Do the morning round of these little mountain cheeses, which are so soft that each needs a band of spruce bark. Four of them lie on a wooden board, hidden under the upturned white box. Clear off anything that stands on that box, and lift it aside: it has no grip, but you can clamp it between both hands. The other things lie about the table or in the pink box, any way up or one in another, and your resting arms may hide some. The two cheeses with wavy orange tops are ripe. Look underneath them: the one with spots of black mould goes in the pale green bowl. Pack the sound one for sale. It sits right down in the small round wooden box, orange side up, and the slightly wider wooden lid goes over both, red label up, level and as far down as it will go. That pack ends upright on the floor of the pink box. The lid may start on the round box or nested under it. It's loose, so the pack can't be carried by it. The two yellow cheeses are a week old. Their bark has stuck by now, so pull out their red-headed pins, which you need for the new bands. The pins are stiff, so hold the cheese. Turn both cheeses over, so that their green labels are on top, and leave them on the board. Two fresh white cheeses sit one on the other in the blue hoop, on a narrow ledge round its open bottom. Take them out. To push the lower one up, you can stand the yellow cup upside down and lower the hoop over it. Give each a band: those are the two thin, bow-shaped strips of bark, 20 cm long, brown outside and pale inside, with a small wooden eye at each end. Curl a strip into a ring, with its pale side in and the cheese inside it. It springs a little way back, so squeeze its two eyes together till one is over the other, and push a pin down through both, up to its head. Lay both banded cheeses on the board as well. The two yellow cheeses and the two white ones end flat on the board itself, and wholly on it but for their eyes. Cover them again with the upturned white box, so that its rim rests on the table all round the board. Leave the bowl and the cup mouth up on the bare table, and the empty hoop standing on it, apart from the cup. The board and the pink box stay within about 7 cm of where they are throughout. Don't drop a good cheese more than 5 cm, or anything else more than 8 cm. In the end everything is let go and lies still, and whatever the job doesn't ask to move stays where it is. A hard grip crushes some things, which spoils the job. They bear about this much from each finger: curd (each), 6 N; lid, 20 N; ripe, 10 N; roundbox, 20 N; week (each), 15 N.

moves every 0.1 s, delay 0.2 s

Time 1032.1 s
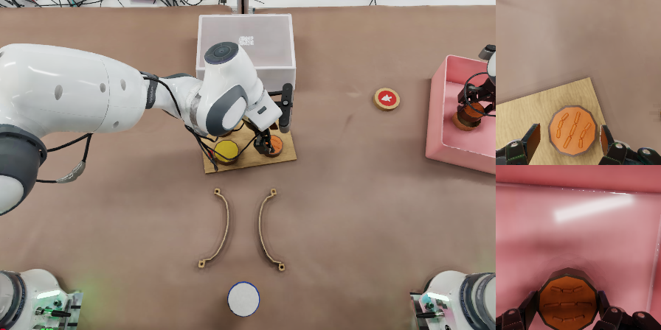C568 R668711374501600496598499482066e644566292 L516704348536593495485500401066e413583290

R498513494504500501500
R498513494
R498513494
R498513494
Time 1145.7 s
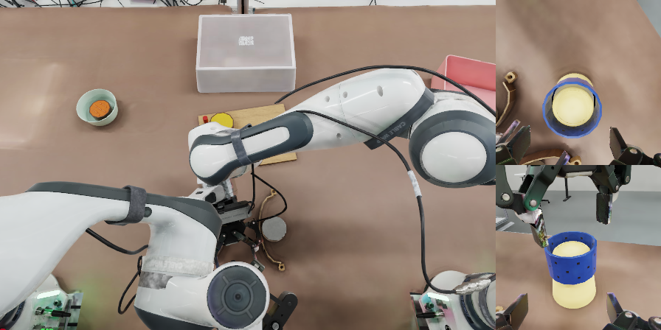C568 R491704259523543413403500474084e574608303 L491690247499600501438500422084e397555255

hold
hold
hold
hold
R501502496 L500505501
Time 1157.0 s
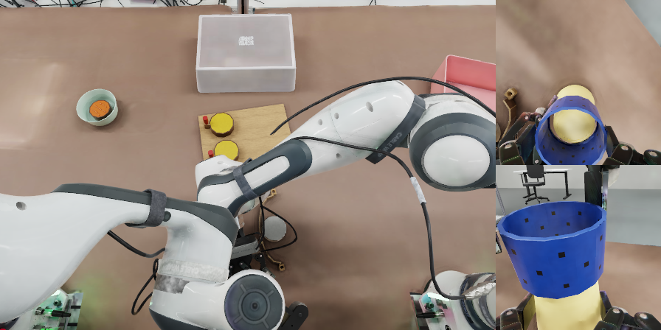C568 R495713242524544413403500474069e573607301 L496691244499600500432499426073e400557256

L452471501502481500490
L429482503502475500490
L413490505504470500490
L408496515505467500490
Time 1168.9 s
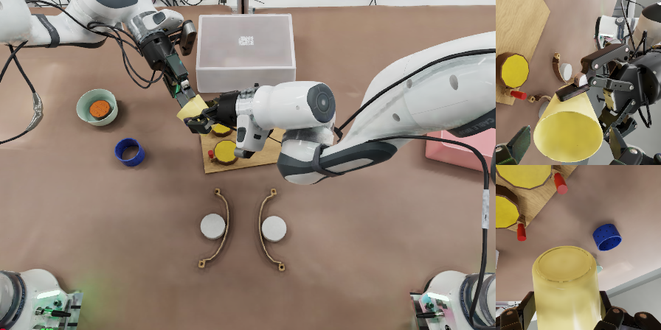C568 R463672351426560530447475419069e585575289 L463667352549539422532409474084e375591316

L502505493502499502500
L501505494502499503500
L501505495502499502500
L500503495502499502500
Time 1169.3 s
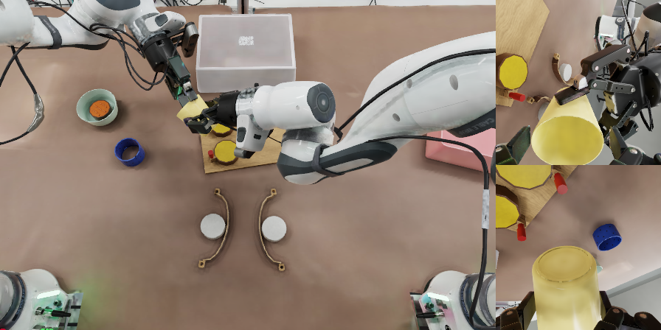C568 R463672351426560530447475419069e585575289 L464668352549539422532409474084e376591315

L500502495502499502500
L499502495502499502500
L499502495502500502500
L499502495
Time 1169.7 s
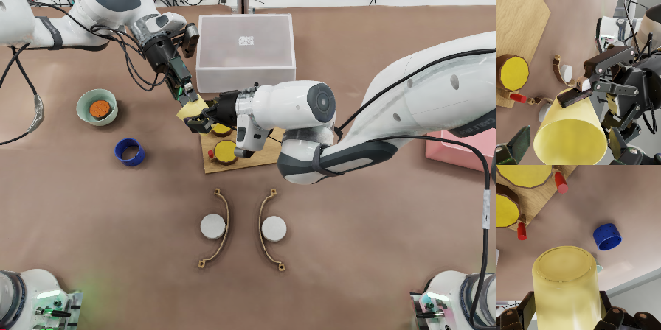C568 R463671351426560531447476419069e585575288 L464668352550539422532409474084e376590315

L499501495
L499501495
L499501495
L499501495
L498502495
L498502495
L498502496
L498502498
L498502499
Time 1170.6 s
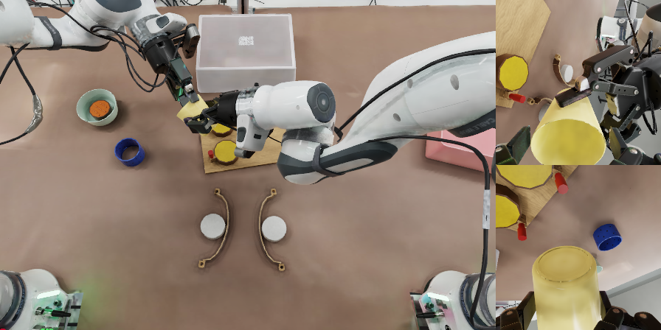C568 R463672351426560531447476419069e585575288 L465668351549540423532409474084e376589315

L498503499
L498503499
L498503499
L498503499
L498503499
L497502499
L498501500
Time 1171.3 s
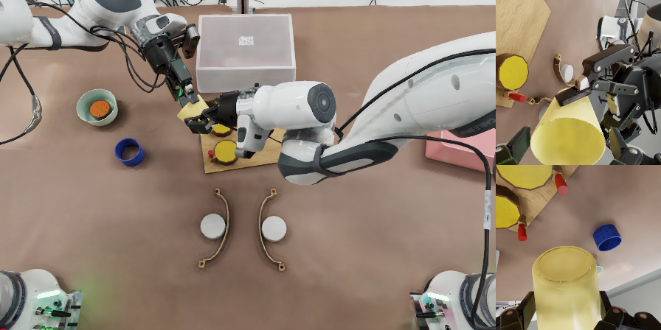C568 R463671350426560530447476419069e585575288 L465668351549540423533409473084e376589314

L498501500
hold
hold
hold
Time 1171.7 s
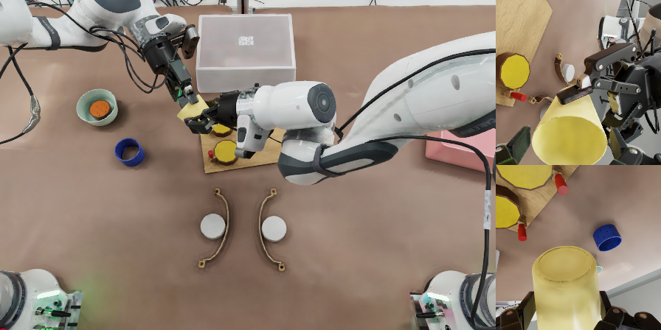C568 R463671350426560530447476419069e585575288 L464668350549541423533410473084e376588314

L500501500500500500460
L500500500500500500460
L500500500500500500460
L500499500500500500460
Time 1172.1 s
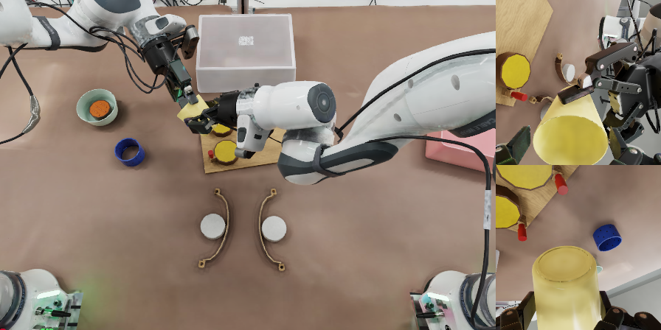C568 R463671350426560530447476419069e585575288 L464669350549541423533410473079e376588314

L500499500500500500460
L500499500500500500460
hold
hold
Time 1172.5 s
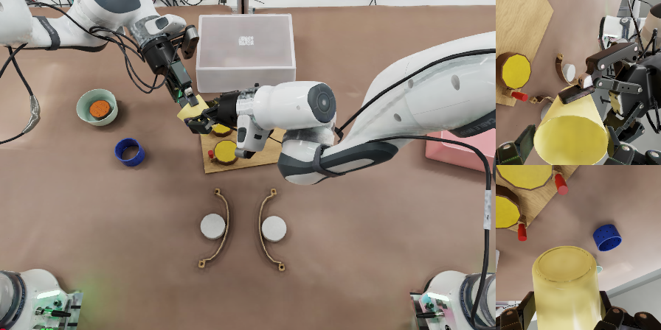C568 R463671350426560531447476419069e585575288 L464669350549541423533410473075e376588314

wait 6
R500501500499500500516
R500501500499500500516
R500501500499500500516
R500501500499500500513
hold
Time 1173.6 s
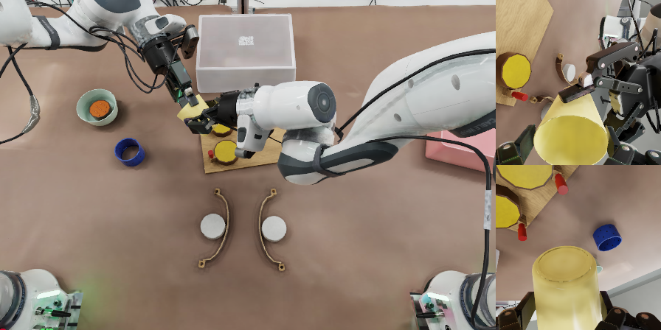C568 R463671350426560531447476419077e585575288 L464669350549542423533410473075e376588314

hold
hold
hold
R499501498
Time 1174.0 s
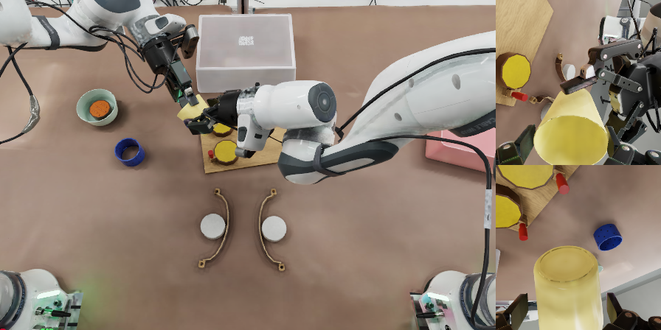C568 R464671351426560531446476419084e585575288 L464669350549541423533410473075e376588314

hold
hold
R503503497 L497498503
R507505494 L494496506
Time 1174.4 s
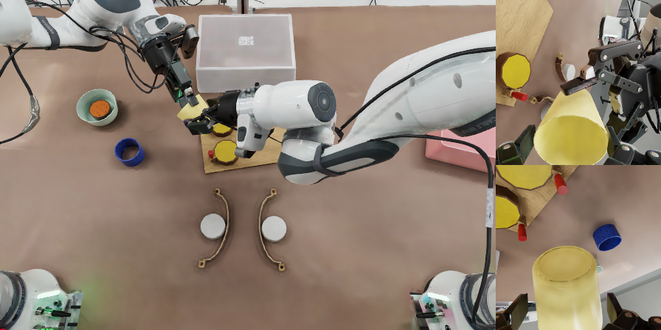C568 R464671350426560530446475419084e585575289 L464669350549541423533410473075e376588314

R514508491500503499500 L483494515501499503490
R521509489499507499500 L474492524502498505490
R526506492498515497500 L463496536505496511490
R527502493498520495500 L456502545508494518490
R526496493498523494500 L449512552511492526490
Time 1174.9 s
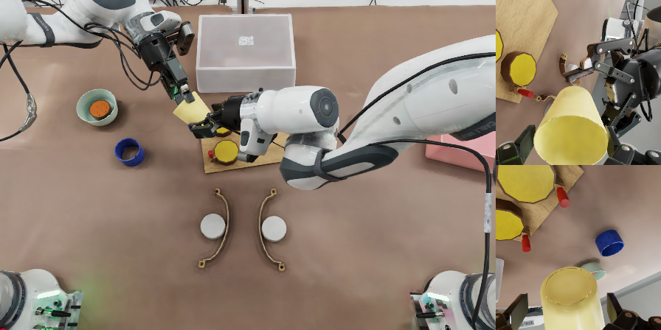C568 R467675349428562532443473423084e584574286 L460668354550544425536411472075e375587314

R525493493498523494500 L447518557514490532490
R525492495498523494500 L447524561515489534490
R525493498498522494500e481491431 L448528563515489534490
R524494501498522494500 L449530564515489533490
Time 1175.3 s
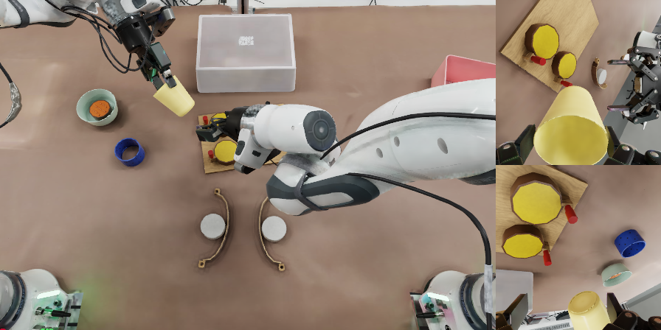C568 R474678348441568544425474440084e577569270 L445671368544562435557425467075e374585313

R523494504498524494500 L449533565515489533490
R523494506498526495500 L449535566515488534490
R520494506498527496500 L450538566515488534490
R524494509498531497500 L458538560515488533490
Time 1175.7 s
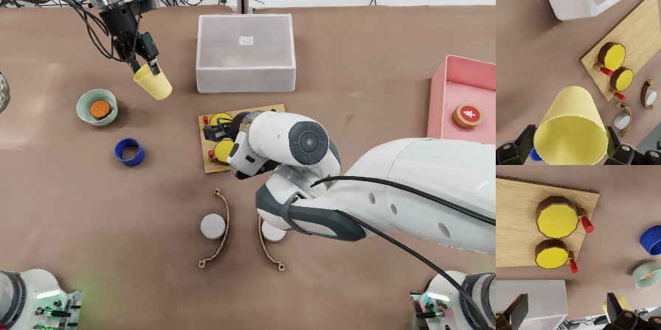C568 R484679347462577552409478465084e572568250 L427678387525585453582456464075e376586312

R529492513498534498500 L465536553514488532490
R530488517498536498500 L472536546511491525490
R527484519498537499500 L475535541508493519490
R522481520498537500500e482527472 L480535534506495514490
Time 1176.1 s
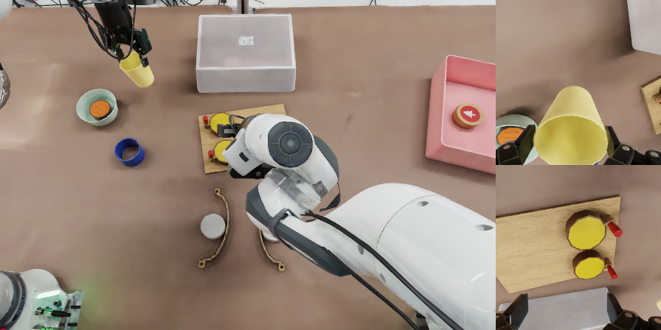C568 R498683346486585551402482501084e567572235 L415686400503594467594486470075e380590314

R518479520498537500500e483524483 L483535528505496512490
R517479519498536502500 L489535521504497509490
R517479519498536503500 L495532515503497507490
R518480520498536505500 L497527512503498506490
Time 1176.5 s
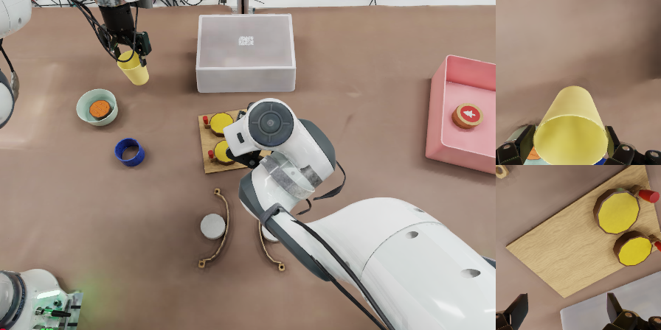C568 R510685348506589545408487538084e564576230 L410693406497595470596495472075e382596316

R518481521497536506500 L497522511503498506490
R517482521497536507500 L496516510502499505490
R517483521497536507500 L496512509502499505490
R516483520498536509500 L496510509502499505490
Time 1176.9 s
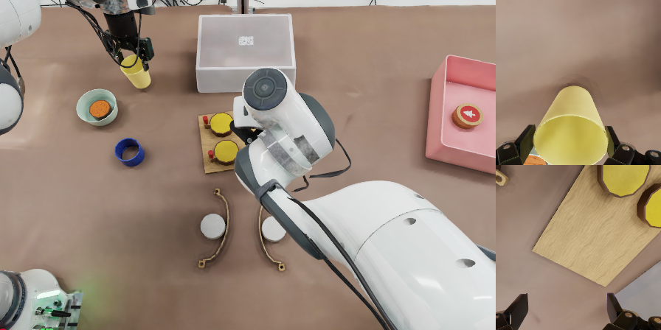C568 R523685350520593531431491572084e562578232 L410699407496596471596496473075e383599318

R516484520499536509500e496502520 L496509509502499505490
R516485520500536510500e499500518 L496509509502499505490
R516485519501537512500 L496509509502499505490
R515485518501537514500 L496509509502499505490
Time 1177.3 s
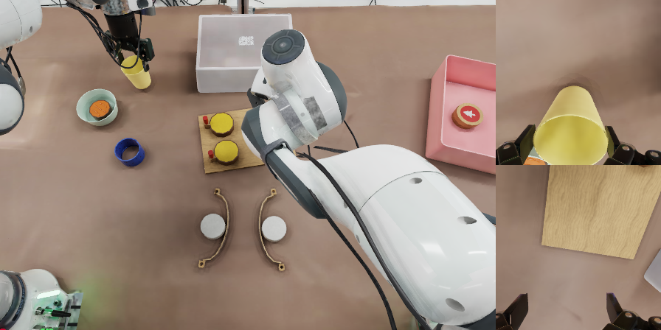C568 R535685353524596515466494594084e562578239 L410699407495596471596496473075e383600318

R516484517501537514500 L496509509502499505490
R519484516502537514500 L498508508502499504490
R521485515503537514500 L500506507
R522486514505537515500e515483505 L501503505
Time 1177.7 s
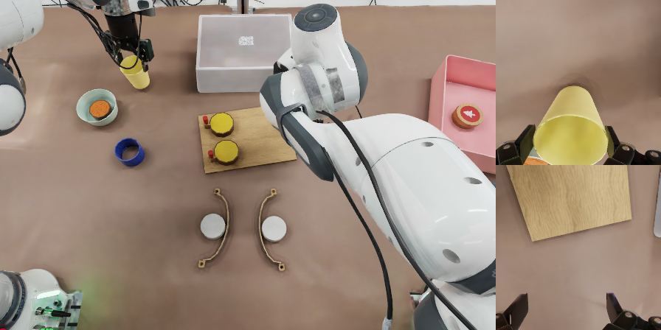C568 R545686356519598503507495600084e562577245 L409700408493596472596500474075e383600318

R521486513507537515500e517481502 L501500504
R519486513508535515500 L500499503
R517485514509534515500 L500498502
R514484514509530514500 L499499501
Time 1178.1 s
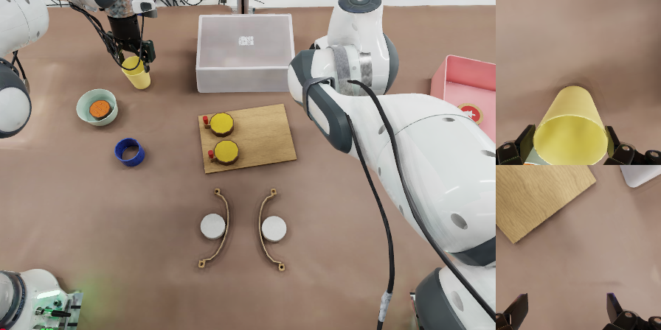C568 R556686359511599499546496589084e563576249 L409702409492596473597501474075e384602318

R511484515509527513500 L499499501
R506483515509521511500
R502483514509517510500
R497482514508512508500
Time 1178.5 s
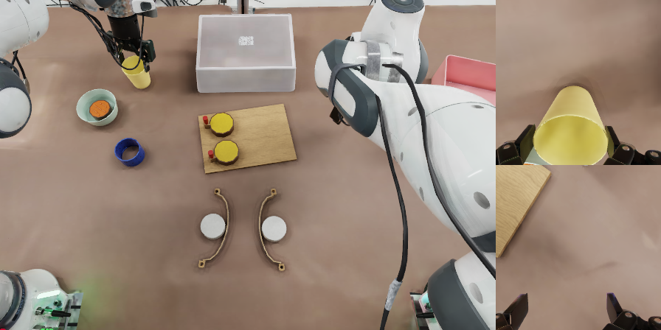C568 R566687360501600501574499567084e566573249 L409702409492596473597501474075e384603319

R494481513508509507500
R489480513508505506500
R487480513508502505500
R486480513507500505500
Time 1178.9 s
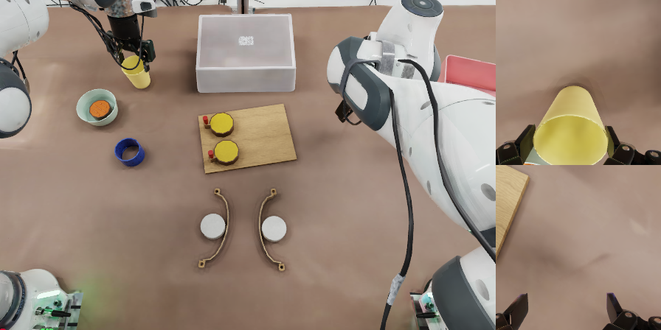C568 R569688360498600502581500558084e566573250 L409702409491596473597501474075e384603319

R485480512507499504500
R485480512507499504500
R485480512507499504500
R485480512507499504500
R485480512507499504500
R486482510506499504500
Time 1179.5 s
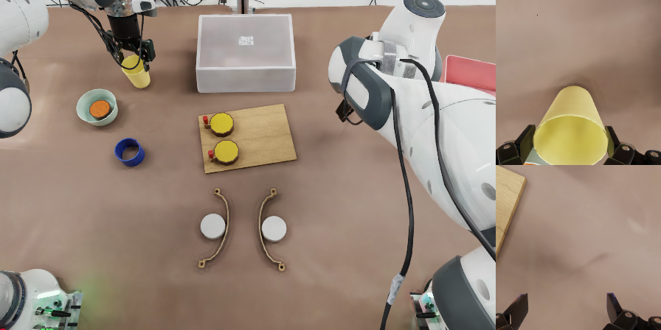C568 R570688361498600503582500557084e567572249 L409702409491596473597502474075e384603319

R490487506504499504500
R495493503
R499498502
hold
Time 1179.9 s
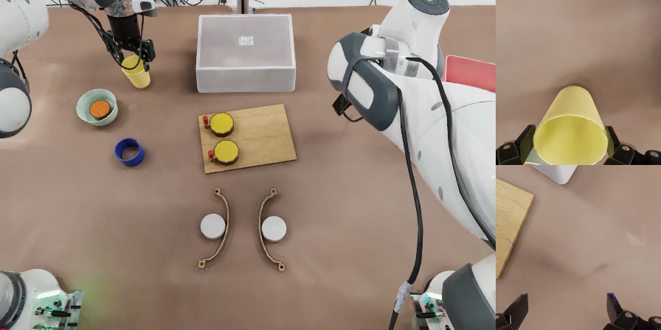C568 R566683363495600508582500558084e568571248 L409702409491596473597502474075e384603319

R501499502
R500499502
R500499502
R500499502
R500499502
R500499502
R500499502
hold
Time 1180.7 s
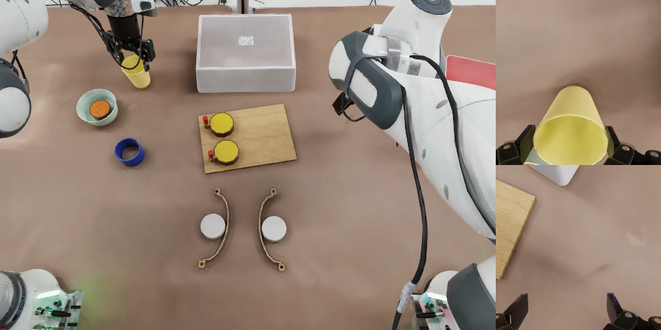C568 R566683363494599508582500557084e569570248 L409702409492596473597501474075e384603319

hold
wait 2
R498501498499497500500e501499501
R493505491497490500500e508493504
R483509481495479500500e518484509
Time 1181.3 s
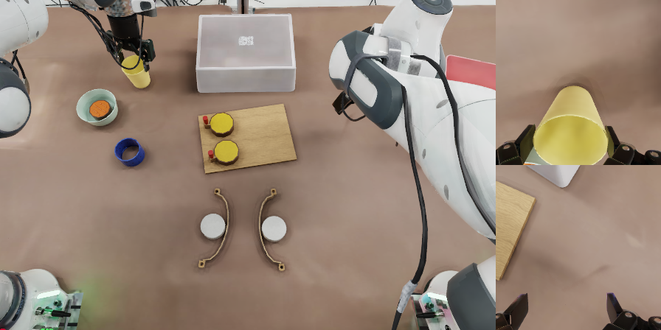C568 R566683364494599509581500558084e569570248 L409702409491596473597501474075e384603319

R471512470493466501500e531475514
R460511461492455503500e545466518
R449503456493446507500e558460523
R442491455496441511500e568458525
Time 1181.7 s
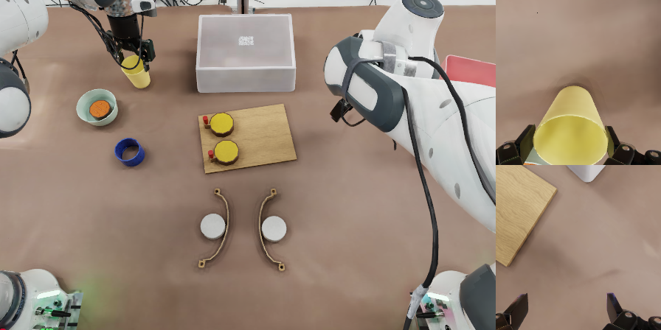C568 R561685359493600504567502574084e572567249 L409702409491596473597501474075e384603319

R439477458499440514500e575460526
R440466462502442515500e577464525
R446460467504447515500e572471522
R457461474505456514500e562479518
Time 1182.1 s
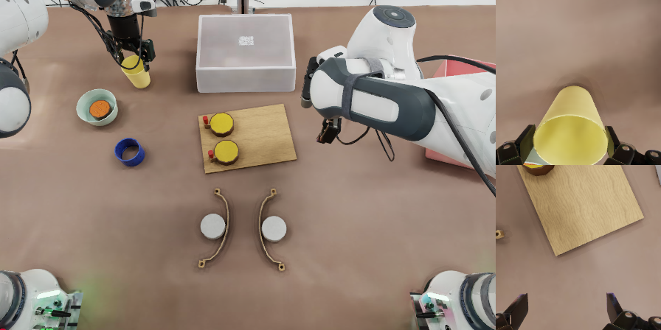C568 R544685346487599495514507599084e586558252 L409702409491596473597501474075e384603319

R473470483504469510500e546487513
R490483492503483505500e528493508
R501494498502492501500
R507501501502496498500
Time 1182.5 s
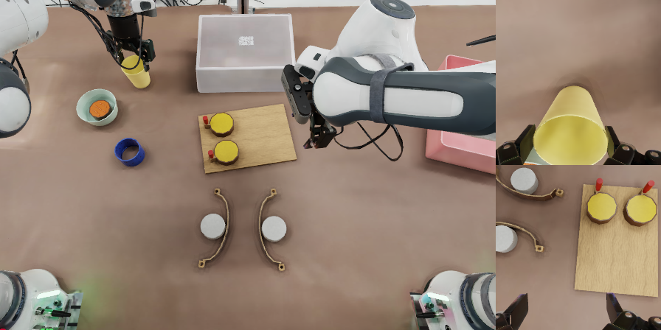C568 R528673337474596491469501595084e603551257 L409702409491596473597501474075e384603319

R508505502501498496500
R507505502501498496500
R507504502501499496500
R507504502501499496500
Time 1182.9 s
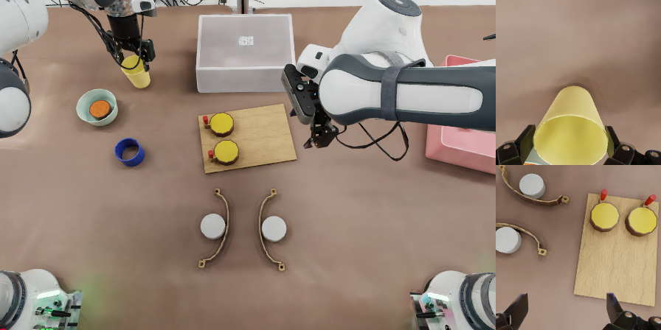C568 R528672337472596491466500594084e606551257 L409702409491596473597501474075e384603319

R506504502501499496500
R506504502501499496500
R506504502501499496500
R506504502501499496500
R506504502501499496500
R505504502500500497500
R504503502
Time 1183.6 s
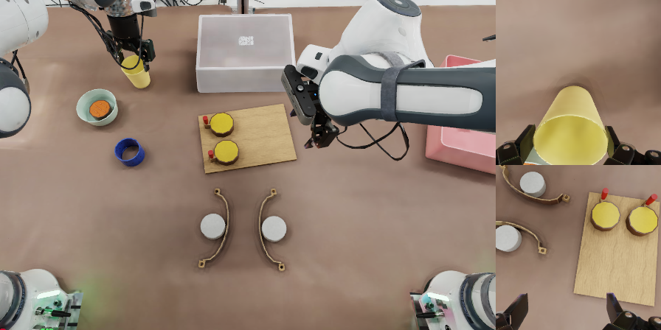C568 R528672337474596491465499594084e606551257 L409702409491596473597501474075e384603319

R503502502
R503502501
R502502501
R502502501
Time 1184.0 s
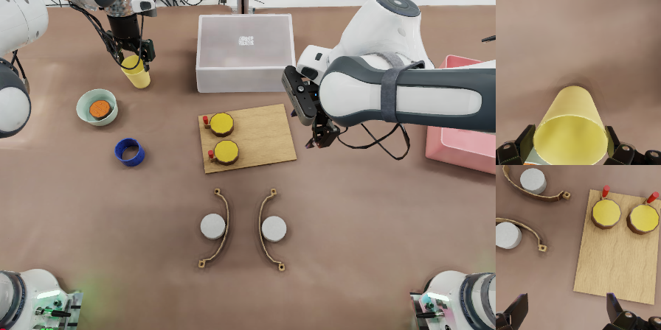C568 R529672337474596491465499594084e606551257 L409702409491596473597501474075e384603319

R502502501
R502502501
R502502501
R502502500
R501502500
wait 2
